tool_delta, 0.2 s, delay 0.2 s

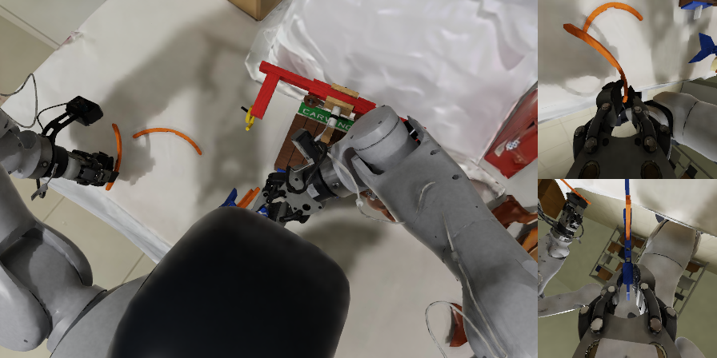R -15 993 179, -75 61 -26, 62 50 -61, 16. L -298 1131 275, 58 81 1, 73 -51 -46, 5. Camera 1221, 0 97 23, 100 0 0

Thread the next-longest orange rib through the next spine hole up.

R500500500500500500484 L491569510464498563495
